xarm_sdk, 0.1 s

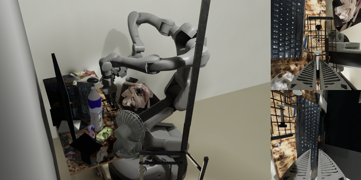R 544 -261 159, 83 -8 -55, 56 4 83, 21. L 532 -42 100, -9 -3 -100, -100 -2 9, 7. Camera 881 1421 1241, -28 -78 -56, -94 34 0
right.set_servo_cartesian([544.1, -260.7, 158.9, 123.8, 4.1, 87.5])
right.set_gripper_position(148)
left.set_servo_cartesian([531.8, -41.8, 99.5, 175.0, -1.8, -88.8])
left.set_gripper_position(52)

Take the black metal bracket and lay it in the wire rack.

right.set_servo_cartesian([544.1, -260.7, 158.8, 123.8, 4.1, 87.5])
right.set_gripper_position(157)
left.set_servo_cartesian([525.6, -14.8, 89.9, 172.1, -0.7, -87.8])
left.set_gripper_position(0)
